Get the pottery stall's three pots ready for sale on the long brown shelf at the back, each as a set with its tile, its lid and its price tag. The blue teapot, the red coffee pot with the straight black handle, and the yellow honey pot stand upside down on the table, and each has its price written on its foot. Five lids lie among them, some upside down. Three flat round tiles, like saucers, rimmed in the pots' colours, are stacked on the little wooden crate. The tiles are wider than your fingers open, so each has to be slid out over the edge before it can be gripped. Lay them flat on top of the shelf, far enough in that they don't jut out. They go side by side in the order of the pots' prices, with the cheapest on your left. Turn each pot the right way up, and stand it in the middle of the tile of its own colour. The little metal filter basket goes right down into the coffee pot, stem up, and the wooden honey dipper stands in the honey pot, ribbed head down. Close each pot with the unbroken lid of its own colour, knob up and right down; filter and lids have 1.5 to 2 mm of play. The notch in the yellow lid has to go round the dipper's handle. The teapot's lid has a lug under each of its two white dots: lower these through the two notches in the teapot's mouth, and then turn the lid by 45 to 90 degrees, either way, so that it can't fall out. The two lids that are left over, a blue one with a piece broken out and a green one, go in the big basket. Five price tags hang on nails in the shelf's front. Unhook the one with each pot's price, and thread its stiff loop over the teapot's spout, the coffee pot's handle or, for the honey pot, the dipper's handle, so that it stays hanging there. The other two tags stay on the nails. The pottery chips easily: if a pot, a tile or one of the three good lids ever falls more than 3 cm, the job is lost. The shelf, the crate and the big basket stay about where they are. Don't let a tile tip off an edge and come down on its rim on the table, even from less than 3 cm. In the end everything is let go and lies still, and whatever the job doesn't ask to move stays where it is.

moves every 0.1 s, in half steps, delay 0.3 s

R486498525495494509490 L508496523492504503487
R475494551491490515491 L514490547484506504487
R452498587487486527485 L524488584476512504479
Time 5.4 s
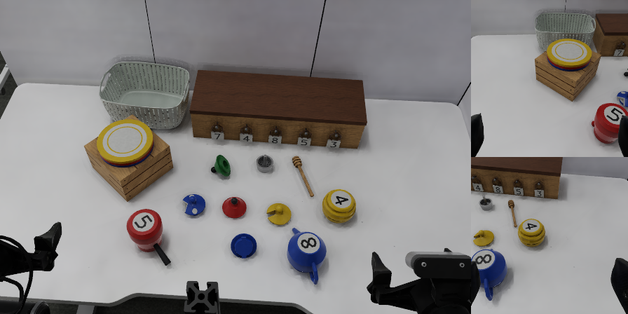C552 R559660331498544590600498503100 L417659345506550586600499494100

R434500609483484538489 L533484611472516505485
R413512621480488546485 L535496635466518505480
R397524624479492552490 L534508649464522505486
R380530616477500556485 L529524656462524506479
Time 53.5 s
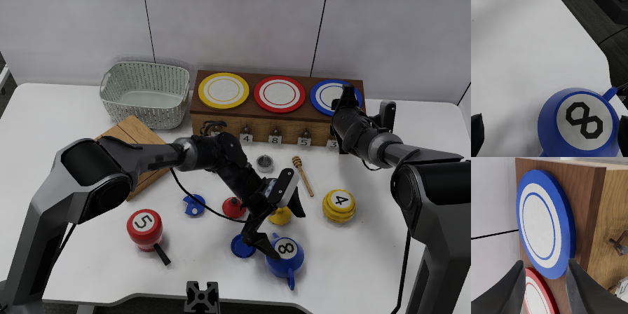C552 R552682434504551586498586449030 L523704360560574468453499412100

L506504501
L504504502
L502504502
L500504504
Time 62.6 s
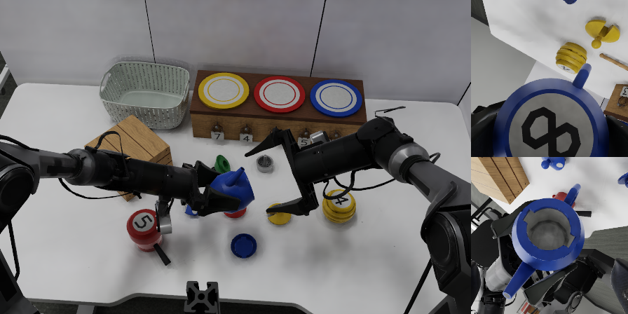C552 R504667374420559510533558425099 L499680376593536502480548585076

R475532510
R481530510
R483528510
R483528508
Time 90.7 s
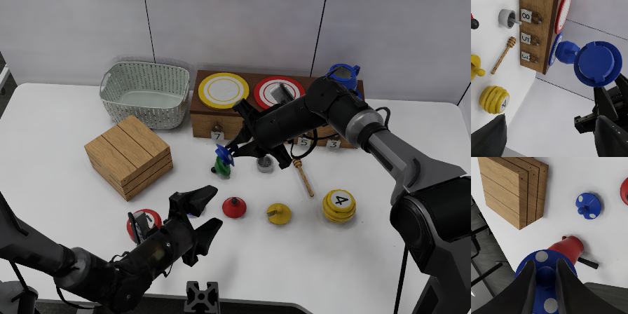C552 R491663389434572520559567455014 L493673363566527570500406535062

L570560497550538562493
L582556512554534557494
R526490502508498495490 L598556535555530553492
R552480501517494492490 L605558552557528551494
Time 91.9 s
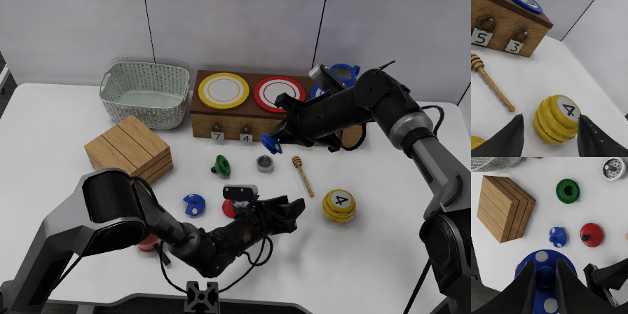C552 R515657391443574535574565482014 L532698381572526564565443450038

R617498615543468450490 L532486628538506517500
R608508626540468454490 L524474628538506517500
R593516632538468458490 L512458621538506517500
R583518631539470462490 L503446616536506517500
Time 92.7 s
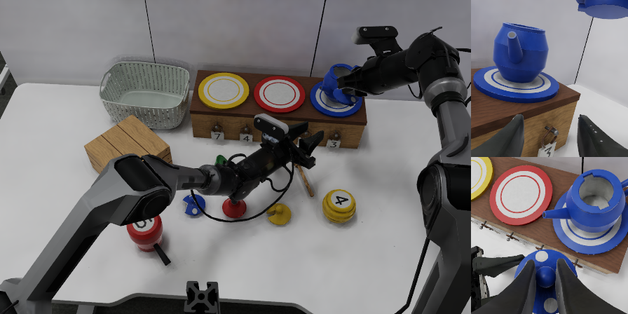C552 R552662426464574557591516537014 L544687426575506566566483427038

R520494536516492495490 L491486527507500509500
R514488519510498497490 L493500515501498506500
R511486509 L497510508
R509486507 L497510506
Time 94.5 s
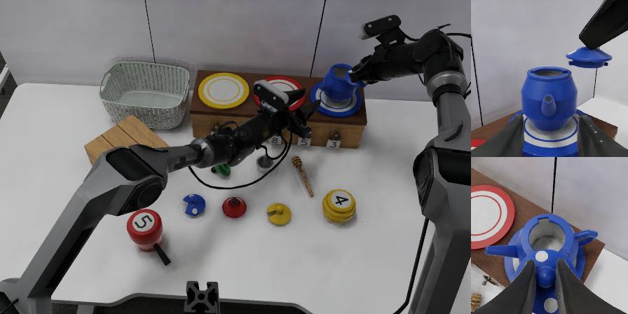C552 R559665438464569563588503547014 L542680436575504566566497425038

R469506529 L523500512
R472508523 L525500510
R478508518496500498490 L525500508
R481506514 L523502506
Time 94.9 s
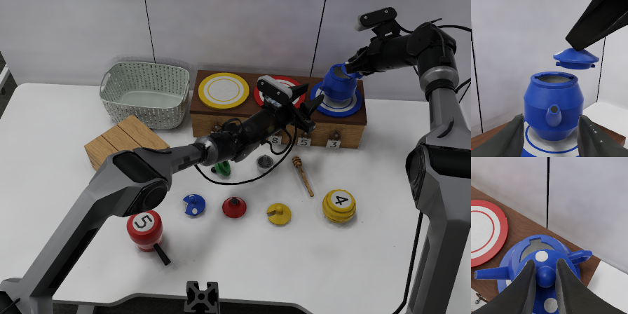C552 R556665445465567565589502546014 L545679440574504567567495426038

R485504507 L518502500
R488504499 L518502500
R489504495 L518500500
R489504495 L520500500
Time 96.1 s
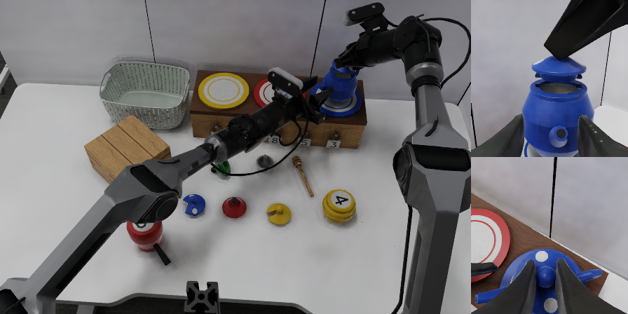C552 R553666448465569564589503546014 L550679445574504567567496426038

L509500491
L505500493
hold
hold
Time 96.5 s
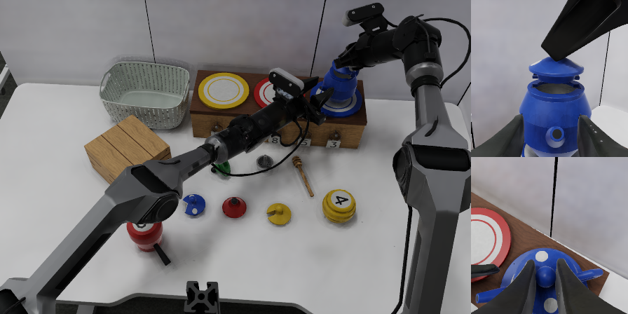C552 R553666448465569563589503546014 L551679444574504567567496426038

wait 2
R500502500
R500504500
R500508500
R500510500
R500510502
R500508502
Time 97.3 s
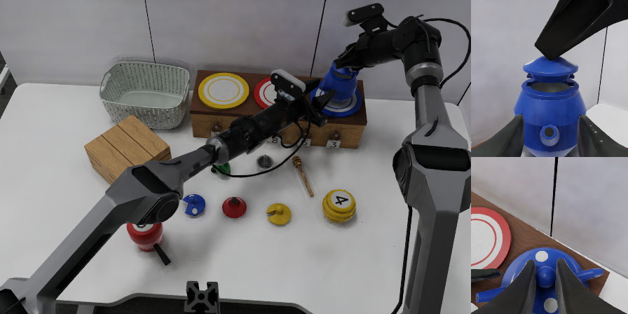C552 R553667448465570563589503546014 L551680443575505566567496425038

R500510502
R500514502
R500516502
R500518502
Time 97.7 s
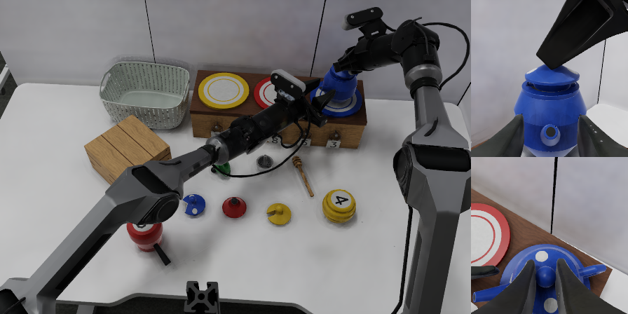C552 R553668448465569563589503546014 L551680443575505566567496425038

R500512502
R498506502
R498504502
R498504500
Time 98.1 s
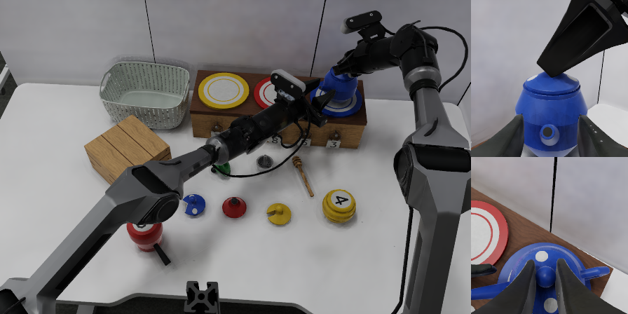C552 R553670448466569563589502546014 L551680443575505566567496425038

R500504500
R500504500
R500504500
R498504500
R498504500
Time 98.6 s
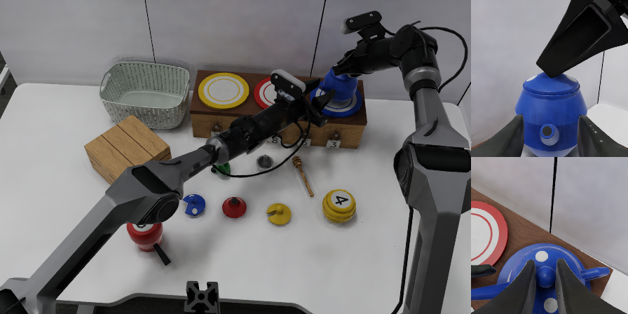C552 R553670448465569564589502546014 L551680443575505566567496425038

R498504500
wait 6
R500502500 L504500496
R502500500 L507500489
R502498500 L509500487
L512498483
R500498500500508502490 L514498483
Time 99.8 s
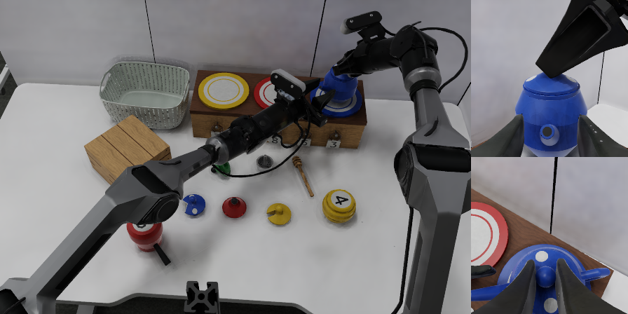C552 R553670448465569564589502546014 L551680443574505567567496426038

R498498500500516502490 L515498485
R500498500500522500490 L513498485
R500498500498524498490 L511498487
R500498500498524498490 L513498487
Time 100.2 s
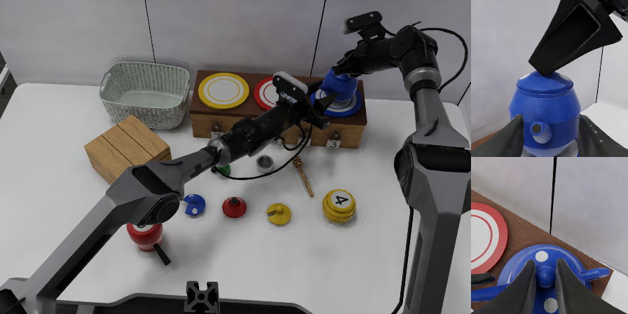C552 R553670448466568565590503544014 L552680442574505567567496426038

R502498498500524500490 L515498485
R502498498500524500490 L519498484
R500498500500524500490 L520498482
R500498500500524500490 L520498482
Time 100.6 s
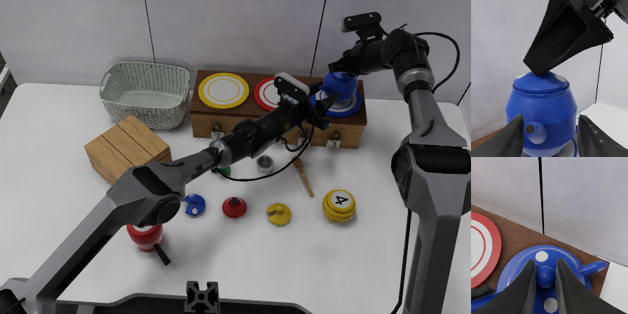C552 R553670449475569568595503532014 L553680441574505567567496426038

R500498500500526498490 L520504482
R500496500500526500490 L521506484
R498496500500526500490 L523508484
R498498500500524500490 L523508484
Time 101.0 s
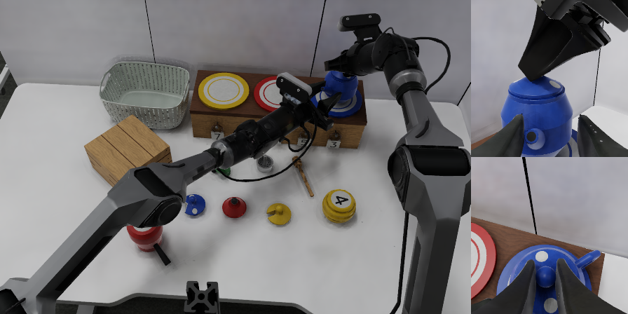C552 R553670449484569571598503519014 L554679440574504567567496426038

R498496500502524500490 L521510486
R498496500502524500490 L523510486
R496496500502524500490 L523512486
R496496500500516500490 L521514484
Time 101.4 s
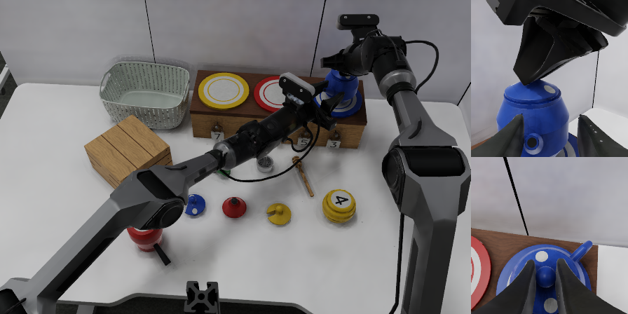C552 R553670450496569572600503503014 L556678440574503567567496426038

R496496500500510500490 L515516487
R498496500 L511516489
R498496500 L509516491
R498496500 L509516491
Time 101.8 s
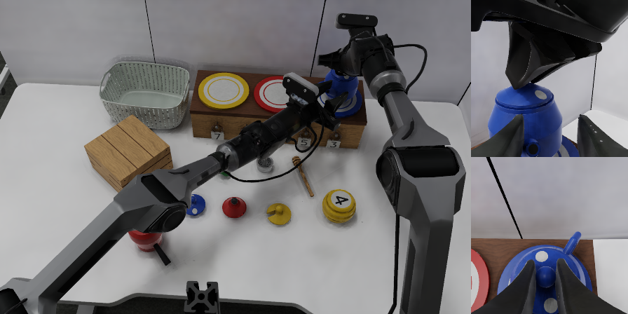C552 R553670450502569573600504493014 L557677439574503567567497426038

L507514493
L506514495
L502510498
L500506500
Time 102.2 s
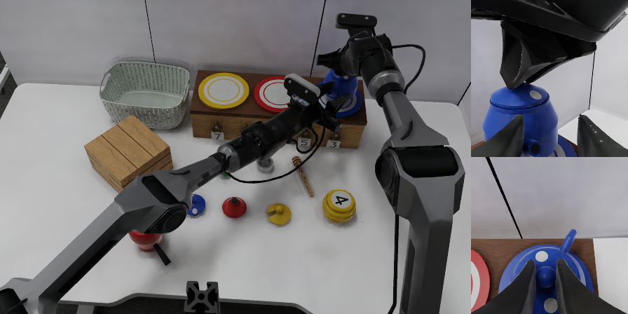C552 R553670450503569572600504492014 L558678438575503567567497426038

hold
hold
hold
hold
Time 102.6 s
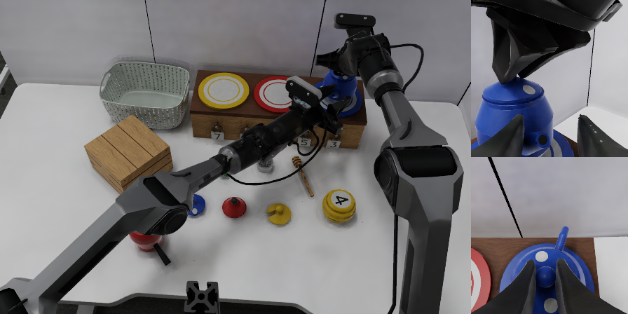C552 R553670450504569572600503492014 L559679438575504566566497425038

R502498502502500500519 L486502497
R500498502502500500519 L471504495
R500498502502500500514 L456498484
L444482479504498496500
R499486490 L427460473498496500506
R498472478 L415448468493492507506
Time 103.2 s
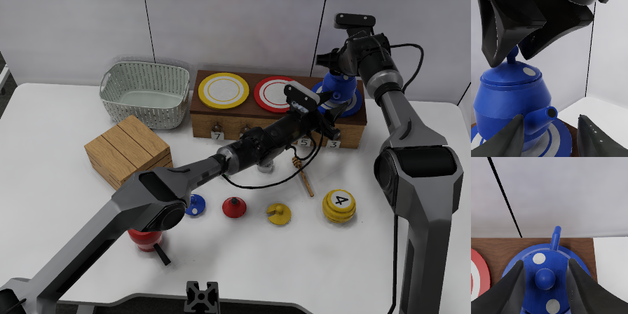C552 R553670450504569572600503492031 L556685434575509565566497425038

R497462468 L393446456482490520515
R494452462500500500500 L376450445475490529513
R497458464 L361466435467490537518
R497470466 L354482427466490541513
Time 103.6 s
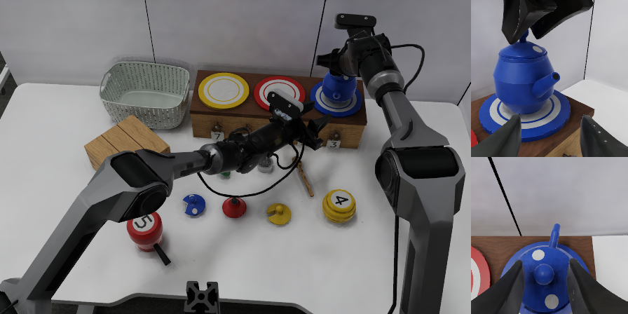C552 R553669448504569572600503492032 L545683428574517565567496426045

R500484476 L350498424466490545517
R500494484 L348508422468490545512
R499498490 L346516424468490545518
R499500490 L346522426466490543513
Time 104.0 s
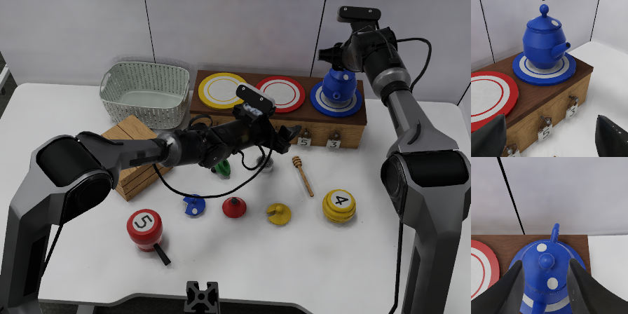C552 R552661444504568573600503492032 L520679413562548562571498430071

R499500490 L348528424466490539518
R499498492 L348534422465488535512
R500498496 L354538417467486531506
L359542413467486529500
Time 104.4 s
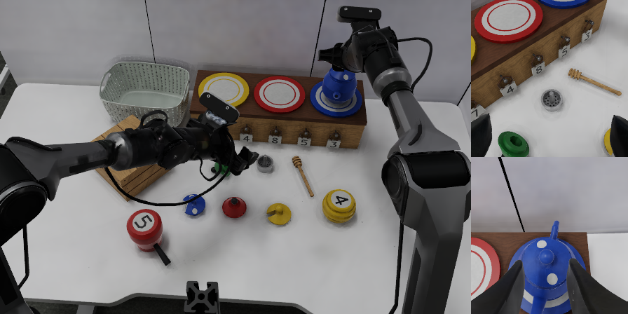C552 R552661443504569572600503492032 L494682398544573553574504433094

L369544410468484525500
L375546407470484523500
L391542412472484519500
L404538419475486514500
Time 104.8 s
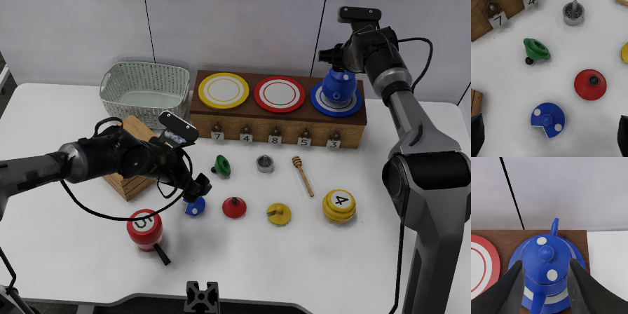C552 R552661443504569572600503492032 L472688384527587541578505437099

L430528438481488510500
L447520453487490507500
L471510475492492503500
L485502489496494500500
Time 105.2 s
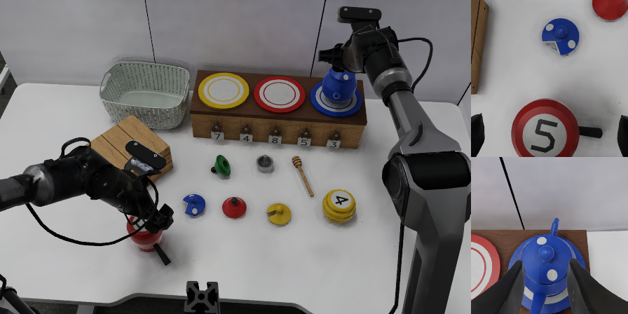C552 R552661443504569572600503492032 L453695367513595527582505442099

L494498499
L496498500
L496498502
L496498502
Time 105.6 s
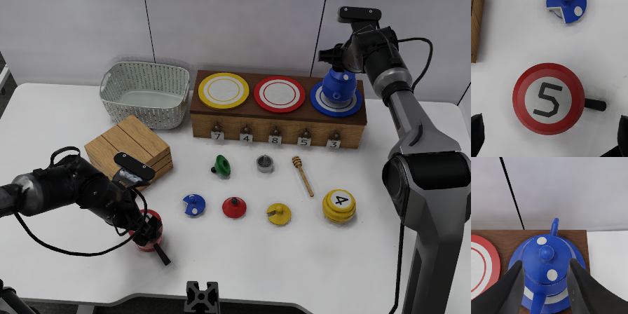C552 R552661443504569572600503492032 L449696363511596524582505444099

hold
hold
hold
hold
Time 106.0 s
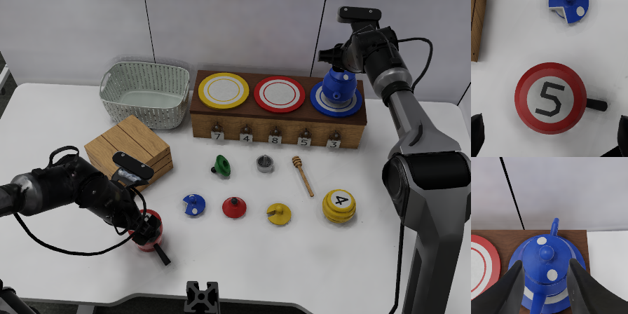C552 R552661443504569572600503492032 L449696364511596525583505445099

hold
L502512504
L507524509500498500500
L509536515
L512542519
L512538519
L509528515
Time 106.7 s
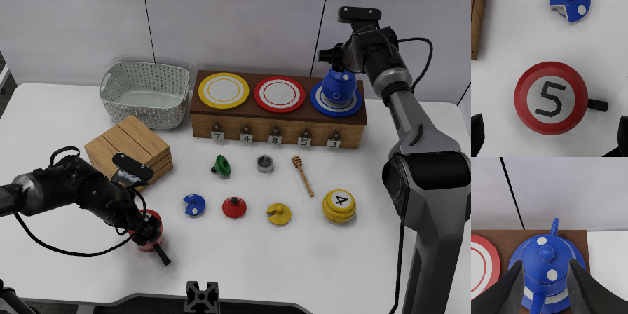C552 R552661443504569572600503492032 L449698364511597524584504445099

L507522513
L507520511
L507522511
L505522512
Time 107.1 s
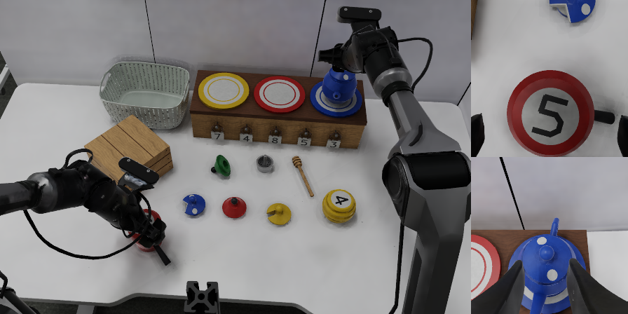C552 R552661443504569572600503492032 L451703366511597524584504446099

L505516510
L505516510
L505516510
L505514508
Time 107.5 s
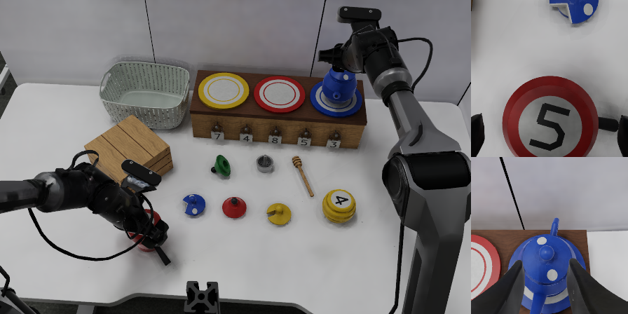C552 R552661443504569572600503492032 L451706366511597524584504446099

L503508506
L502506504
L502506504
L502504504
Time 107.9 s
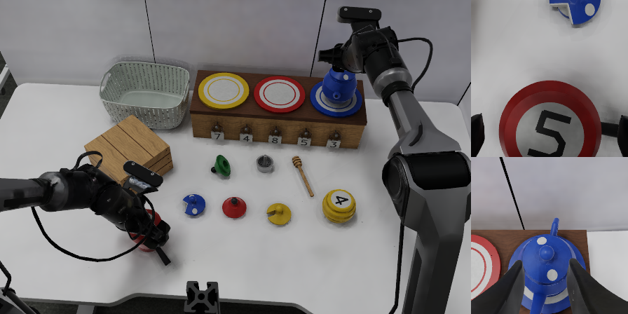C552 R552661443504569572600503492032 L452707367511596524584504446099

L501504506
L500504504
hold
hold
hold
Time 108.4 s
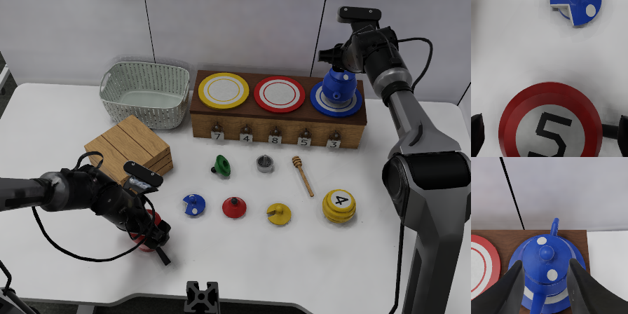C552 R552661443504569572600503492032 L452708367511596524584504446099

hold
L500500500500498500460
L500500500500498500460
L500500500500498500460
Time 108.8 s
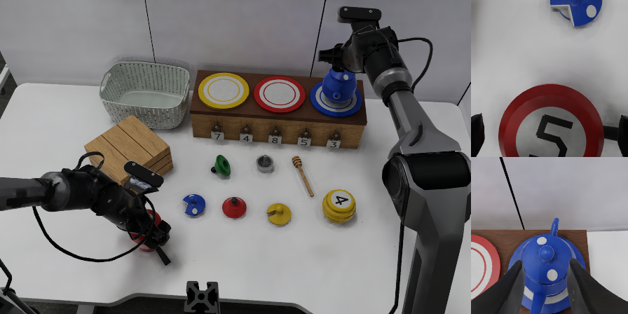C552 R552661443504569572600503492032 L452708368511596524584504446099

L500500500500500500460
L504478502502500498460
L506458501502502498460
L527438511509500489490
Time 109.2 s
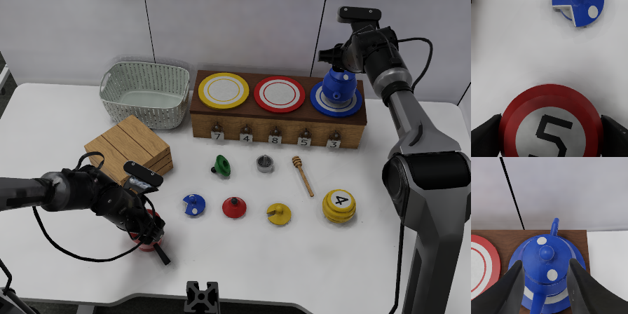C552 R552661443504569572600503492032 L452708368511596525585504447070

L553420525518500478490
L590408542530498459490
L615400551537496446490
R487494473493502513515 L635392566544494436490
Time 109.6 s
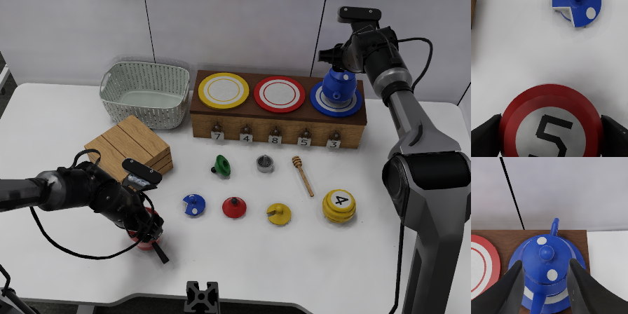C552 R552661443504569572600503492032 L452704368512596525585504447070

R473490448488506525515 L644384577547492427490
R451482408480510544522 L645392587549492425490
R437478383475514557516 L641404593549492425490
R427482364468516567522 L638420595549492425490
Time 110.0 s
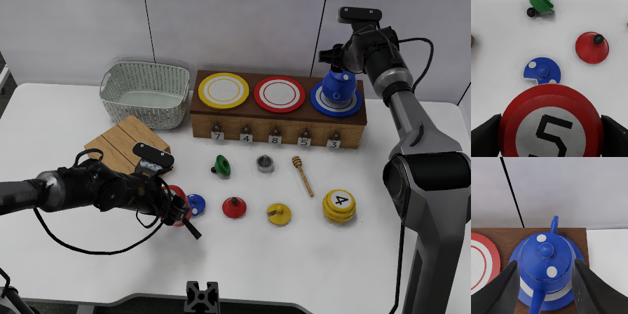C552 R551660439502571570599506491045 L472692377537582545585490448070

R424484359463518576516 L633428594549492425490
R423496369459520578522 L620436579548494431490
R424504381455520579516 L609438566544492434490
R431518404453520577518 L583442546535494444490
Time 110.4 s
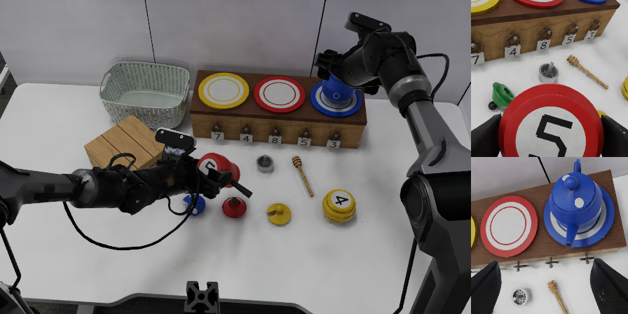C552 R542655422486577562593532481071 L492686391556556561582475448070

R432524422453520577511 L563442530528494455490
R439530446455520573505 L538444519519496470490
R444532463456520568500 L523444510514498479490
R456530482460520562500 L513448507511498485490
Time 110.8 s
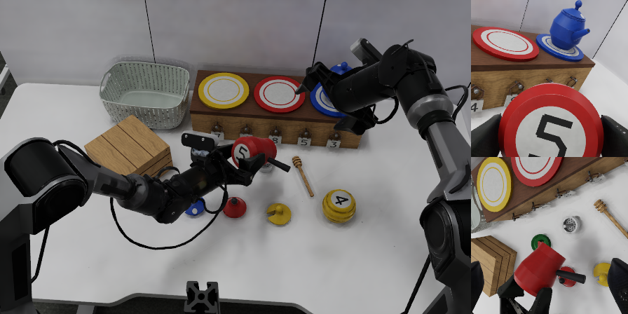C552 R529654401455578544565562456099 L510685402566526571574462445070

R463534493461520558500 L511450507511498485490
R474534500468516545500 L511452507511500487490
R480532504473514537500 L511452505511500487490
R488520505484508522500 L508458503509500489490
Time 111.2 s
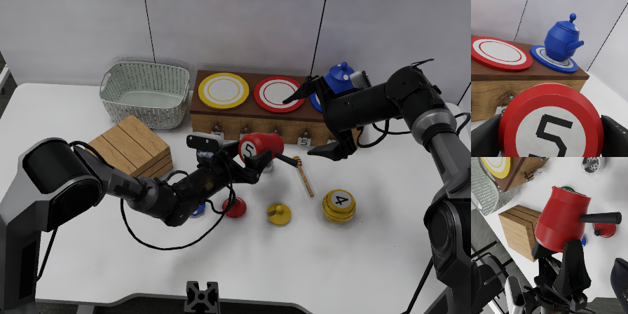C552 R522656397436568536539568438099 L511684402566522572573460445070

R494512505491504513500 L504470502505500493490
R498506502495500507500 L502482500
R500508502496500504500 L500488502
R500508502 L500494500
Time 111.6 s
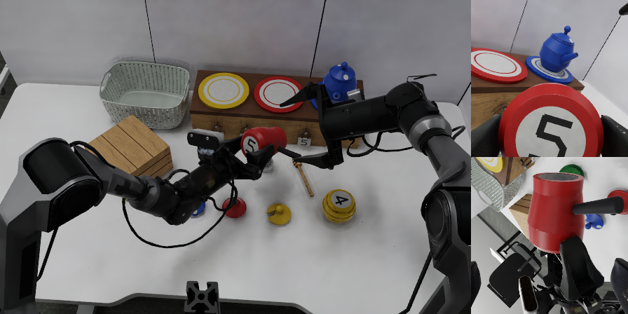C552 R520660398428561533522565428099 L513679403567517572571459443070

R502508502 L500498500
R502506502
hold
hold
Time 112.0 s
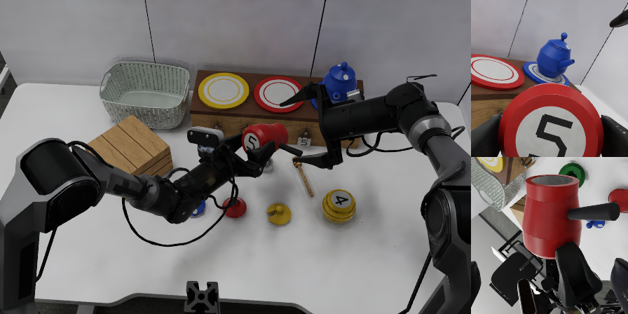C552 R520660398427560533521565427099 L513678403567515573571459443070

hold
hold
hold
R490508499502498502500
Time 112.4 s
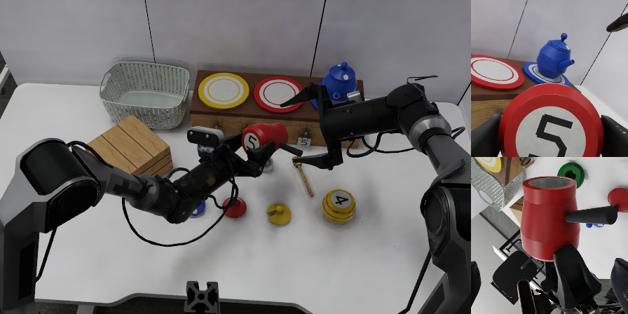C552 R520661399427560532521565427099 L513678403567515573571459443070

R480518500
R466528505504498502500
R457536514
R454536518
R454534520
R467522515504500498500
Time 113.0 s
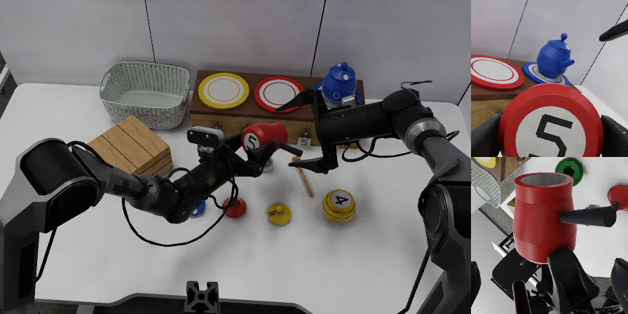C552 R516664398425558531521565427099 L513678403567515573571459443070

R471518515
R473516515
R473514515
R479508514
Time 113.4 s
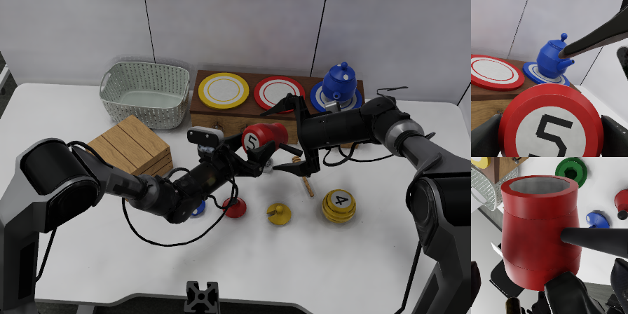C552 R510670400425559531521565427099 L513678403567515573571459443070

R483504514
R483502514
R481502514
R483500514
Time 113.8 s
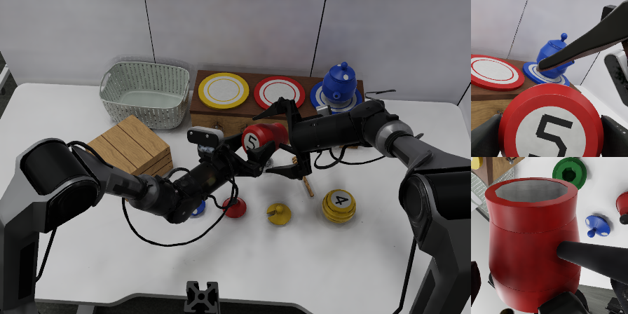C552 R507673401425559530522565427099 L513678403567515573571459443070

R483500514
R483500514
R487498511
R493494511
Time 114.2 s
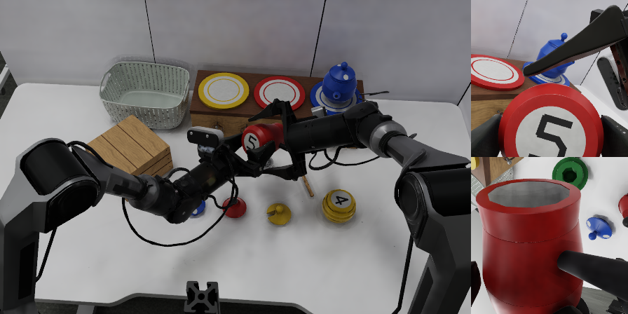C552 R505675402425559531522565427099 L513678403567515573571459443070

R495492511
R495492511
R497494508506502499460
R497494508506502499460
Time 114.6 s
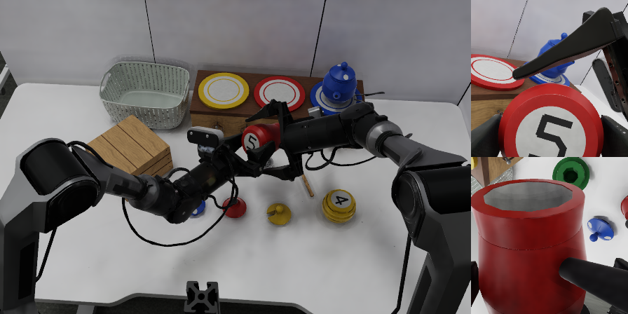C552 R504675402425559531522565427099 L513678403567515573571459443070

R497494506504500500460
R498498500502498498460
R498498500502500500460
R498498500500500500460
